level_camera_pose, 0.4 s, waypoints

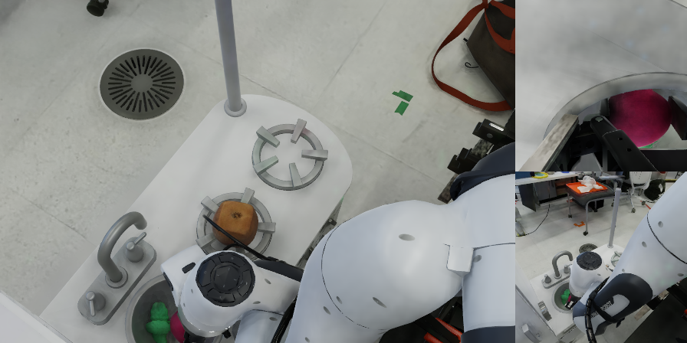R -106 1089 228, -20 98 3, -20 -1 -98, 57. Camera 1061, 0 90 43, 100 0 0
R473772307480598503480499402057

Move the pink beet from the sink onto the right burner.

R473772307480598504480500402016
